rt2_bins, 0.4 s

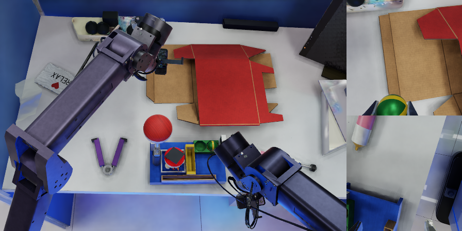R 207 -203 101, 25 -12 -96, -96 -19 -23, 56. L 492 19 159, 52 -12 -84, -10 -99 8, 27. Camera 6 4 868, 43 -5 -90, -1 -100 5

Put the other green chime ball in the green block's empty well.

0 145 88 126 145 143 96 94 122 82 137 115 108 139 215
